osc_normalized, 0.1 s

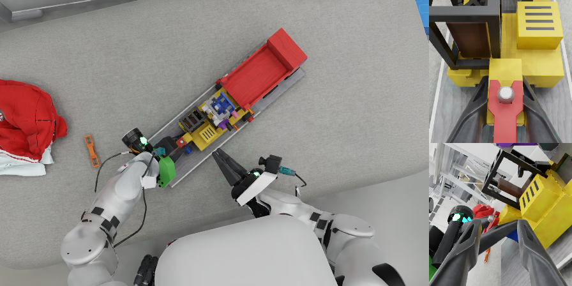R 260 -26 75, 89 46 1, 24 -43 -87, 26. L 308 43 49, 40 -77 -50, -89 -46 0, 18. Camera 204 9 1023, 9 -3 -100, -22 -97 1

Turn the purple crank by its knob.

[0.000, 0.000, 0.000, 0.000, 0.000, 0.000, -0.29, 0.001, -0.005, 0.000, 0.000, 0.000, 0.000, 1.00]
